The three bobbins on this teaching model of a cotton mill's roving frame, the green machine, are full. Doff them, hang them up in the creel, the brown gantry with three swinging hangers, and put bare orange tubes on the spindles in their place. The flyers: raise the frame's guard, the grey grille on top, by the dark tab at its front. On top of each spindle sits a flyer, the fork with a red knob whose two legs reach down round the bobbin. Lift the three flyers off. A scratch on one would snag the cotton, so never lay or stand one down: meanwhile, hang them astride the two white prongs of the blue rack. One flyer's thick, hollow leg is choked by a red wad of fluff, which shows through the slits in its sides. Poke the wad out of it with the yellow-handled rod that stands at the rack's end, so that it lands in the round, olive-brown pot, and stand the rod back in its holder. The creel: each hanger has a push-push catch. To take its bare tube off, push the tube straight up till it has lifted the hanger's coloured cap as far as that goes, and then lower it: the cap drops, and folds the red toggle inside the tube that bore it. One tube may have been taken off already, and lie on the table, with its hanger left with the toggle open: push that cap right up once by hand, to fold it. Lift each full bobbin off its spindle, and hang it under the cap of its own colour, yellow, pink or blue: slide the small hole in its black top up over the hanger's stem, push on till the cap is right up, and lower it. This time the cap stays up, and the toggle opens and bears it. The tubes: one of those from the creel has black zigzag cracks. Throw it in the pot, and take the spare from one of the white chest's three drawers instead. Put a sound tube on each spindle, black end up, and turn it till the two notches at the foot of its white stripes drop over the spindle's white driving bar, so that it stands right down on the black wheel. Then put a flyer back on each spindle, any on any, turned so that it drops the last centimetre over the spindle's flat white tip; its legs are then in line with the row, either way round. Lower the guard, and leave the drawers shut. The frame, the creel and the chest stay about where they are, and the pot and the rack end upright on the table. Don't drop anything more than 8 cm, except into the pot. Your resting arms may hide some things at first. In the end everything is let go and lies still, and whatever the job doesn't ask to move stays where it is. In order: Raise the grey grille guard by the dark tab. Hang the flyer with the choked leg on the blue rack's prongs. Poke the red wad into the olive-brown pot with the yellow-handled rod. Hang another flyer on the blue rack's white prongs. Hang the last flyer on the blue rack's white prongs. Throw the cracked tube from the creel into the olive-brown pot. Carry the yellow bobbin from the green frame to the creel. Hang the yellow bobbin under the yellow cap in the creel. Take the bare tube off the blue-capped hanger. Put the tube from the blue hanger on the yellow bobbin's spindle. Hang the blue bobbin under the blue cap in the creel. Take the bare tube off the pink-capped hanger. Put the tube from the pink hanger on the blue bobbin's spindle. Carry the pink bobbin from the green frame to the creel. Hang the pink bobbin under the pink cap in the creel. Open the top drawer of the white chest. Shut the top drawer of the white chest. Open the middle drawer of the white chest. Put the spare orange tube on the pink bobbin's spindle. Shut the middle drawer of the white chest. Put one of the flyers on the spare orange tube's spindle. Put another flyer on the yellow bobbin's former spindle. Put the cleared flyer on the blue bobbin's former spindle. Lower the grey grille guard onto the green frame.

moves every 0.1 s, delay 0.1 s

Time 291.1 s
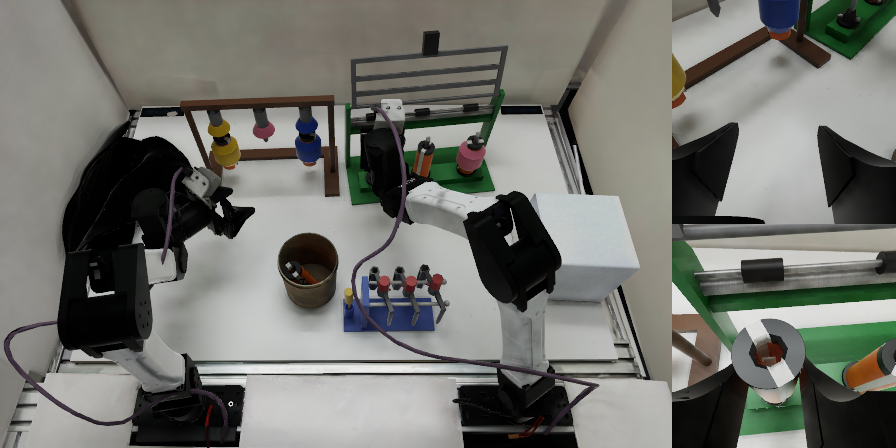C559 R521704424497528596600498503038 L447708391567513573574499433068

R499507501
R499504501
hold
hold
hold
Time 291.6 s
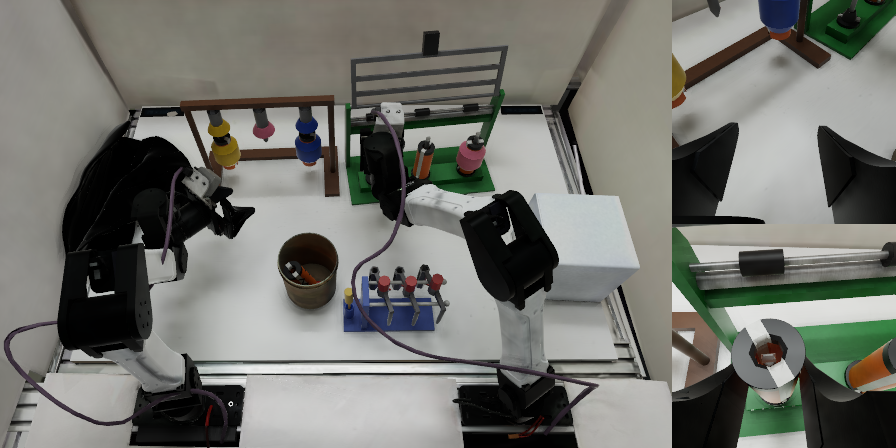C559 R520706424497528596600499503038 L447708391567513573574499433068

hold
hold
R499504500500500499508
R500507500
R500509500
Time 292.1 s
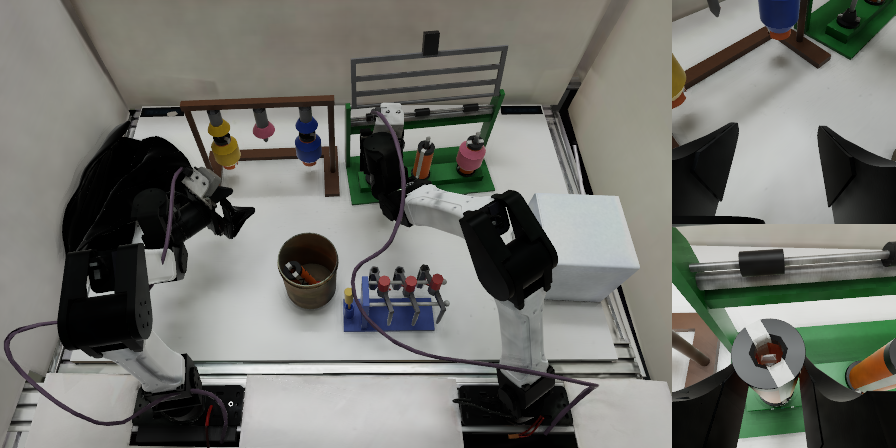C559 R520706424497527596600499503038 L447708391567513573574499433068

R501512500
R500512500
R500512500
R500513500
R500515500
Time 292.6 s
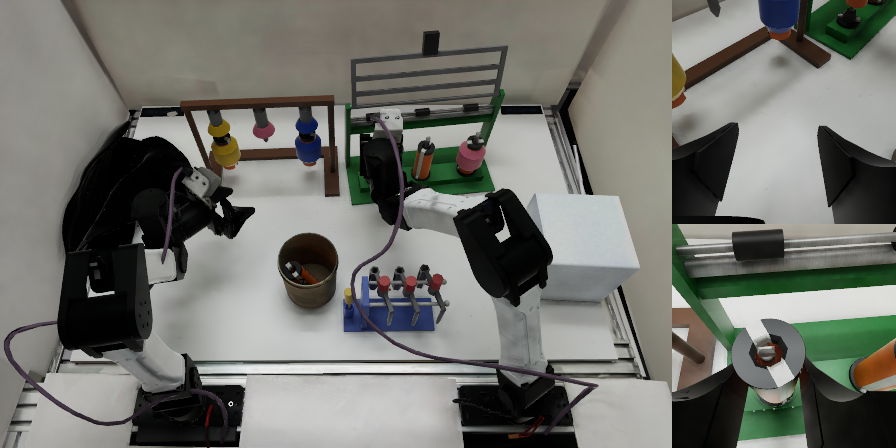C559 R521711424497528596600498503038 L447708391567513573574499433068

R500515500
R500516500
R500513500
R500508500
R500507500
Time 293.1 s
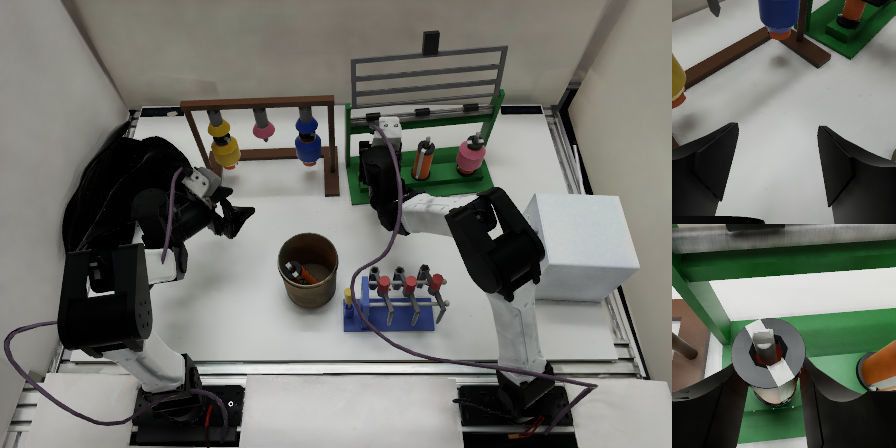C559 R520716425497527596600499503038 L447708391567513573574499433068

R500509500
R500511500
R501509499
R501505499
R501503499
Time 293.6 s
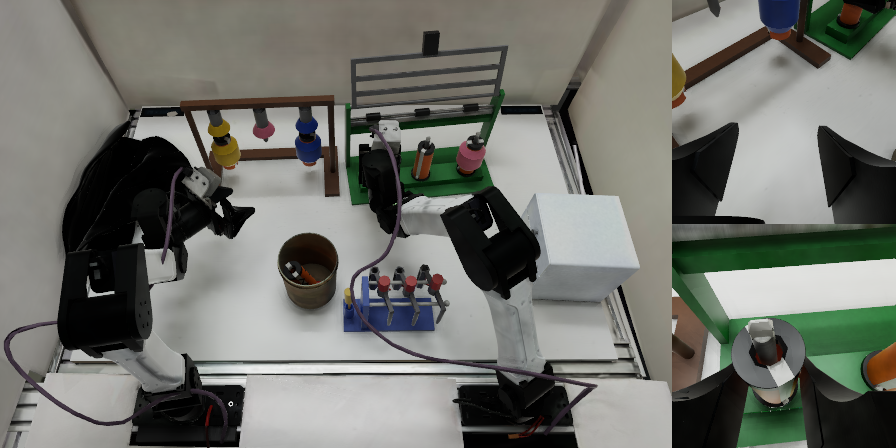C559 R520718425498527596600499503038 L447708391567513573574499433068

R501503499
R501503499
R500503499
R500503499
R500503499
R501503499
R501503499
R501503499
R500502499
R501502499
R501502499
R501502499
R500502499
R500502499
R500502499
R501502499
R501502499
R501502499
R500502499
R501502499
R501502499
R501502499
R500502499499500500531
R500502499499500500531
